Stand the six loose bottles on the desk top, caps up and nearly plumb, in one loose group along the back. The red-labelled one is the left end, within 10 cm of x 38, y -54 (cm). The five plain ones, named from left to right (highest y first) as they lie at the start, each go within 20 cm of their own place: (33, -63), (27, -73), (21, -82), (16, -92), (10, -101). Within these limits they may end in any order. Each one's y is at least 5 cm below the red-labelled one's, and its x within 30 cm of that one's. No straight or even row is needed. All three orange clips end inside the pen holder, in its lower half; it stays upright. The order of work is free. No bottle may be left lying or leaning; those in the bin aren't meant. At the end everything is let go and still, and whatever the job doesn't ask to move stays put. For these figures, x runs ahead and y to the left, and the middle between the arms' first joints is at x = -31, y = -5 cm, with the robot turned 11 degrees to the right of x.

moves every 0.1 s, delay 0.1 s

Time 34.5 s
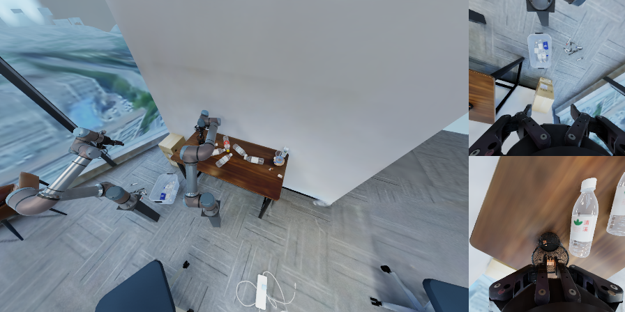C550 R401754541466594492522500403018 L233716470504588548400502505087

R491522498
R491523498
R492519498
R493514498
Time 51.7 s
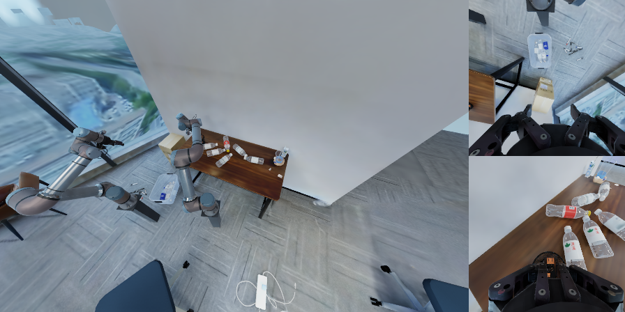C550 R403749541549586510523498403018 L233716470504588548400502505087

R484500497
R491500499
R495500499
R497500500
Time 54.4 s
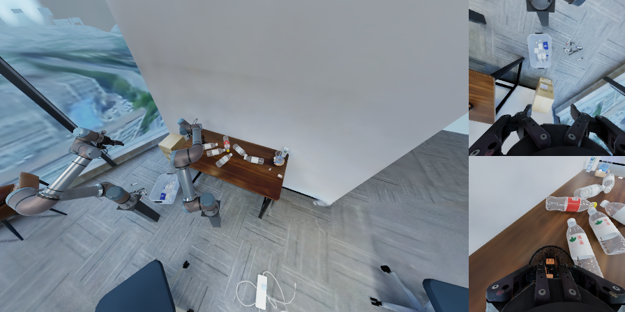C550 R405761542550586511522500402032 L233716470504588548400502505087

hold
hold
hold
hold
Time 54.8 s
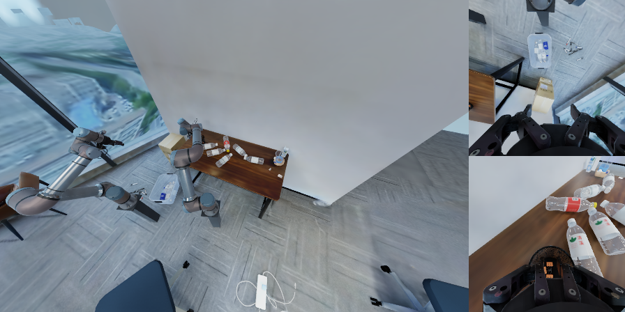C550 R406761542550586511522500402031 L233716470504588548400502505087

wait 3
R494490498
R489481497
R489468498
R490458498
R498455500500500500540
R506454501500500500540
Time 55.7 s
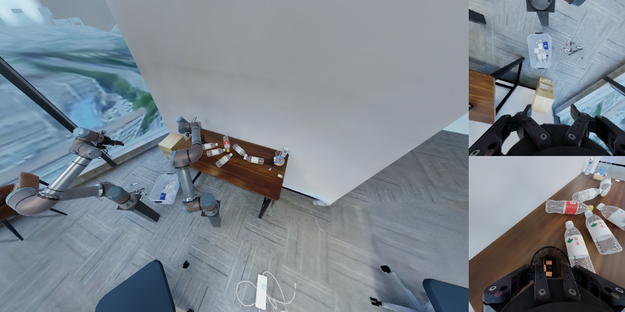C550 R403753541550586511522500402031 L233716470504588548400502505087

R507466501500500500540
R507478501500500500540
R504487501500500500540
R502493501500500500527
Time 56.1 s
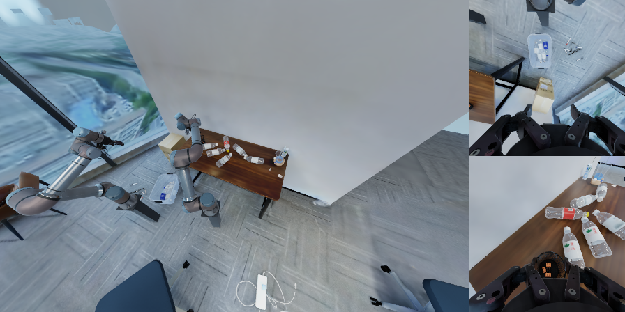C550 R405746541551586511522499402072 L233716470504588548400502505087

R501496501500500500517
R500498500500500500517
R500499500
hold
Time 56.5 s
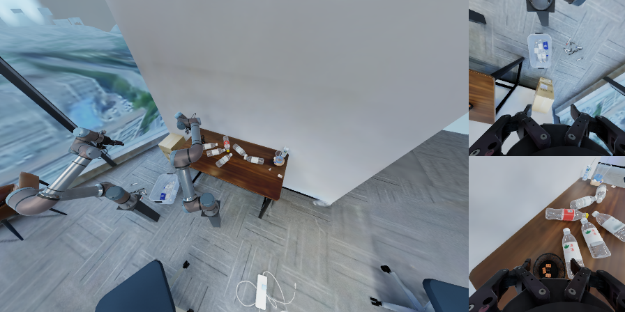C550 R405744541550586511522499402088 L233716470504588548400502505087

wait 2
R505503501501502502500
R517509502504508506500
R536517504509518513500
R558525504514530521500
R579531503519542528500
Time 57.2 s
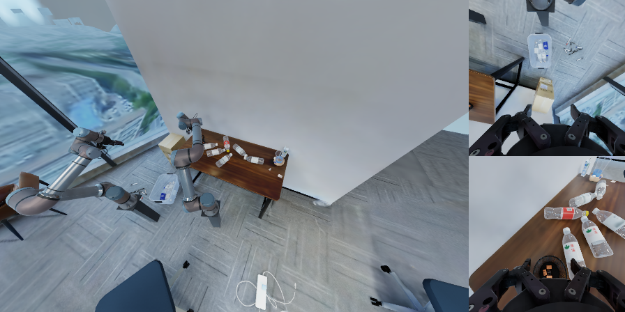C550 R410747542546588510513505401088 L233716470504588548400502505087

R597535501524552534500
R610536496527560539500
R617533490530565542500
R619528483531567544500
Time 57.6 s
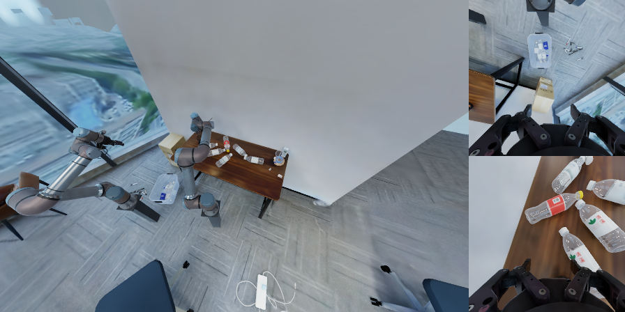C550 R434755543524596513466521408088 L233716470504588548400502505087

R615521475532566545500
R608514469531563543500
R596507464529557540500
R581502462526549536500
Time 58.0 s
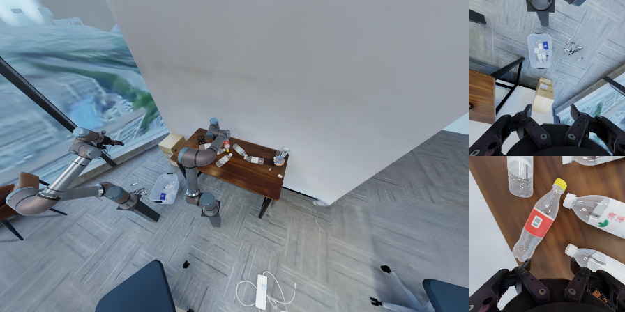C550 R462761538500595532417518447088 L233716470504588548400502505087

R564499464522540530500
R545498471516529522500
R528498480511518514500
R515498488506510508500
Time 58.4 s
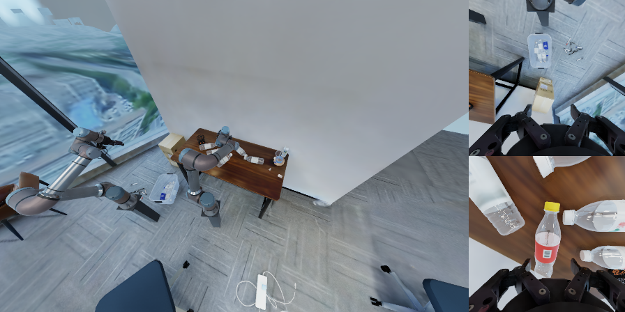C550 R477761530492587549402503478088 L233716470504588548400502505087

R507499494503505504500
R503499497502502502500
hold
hold
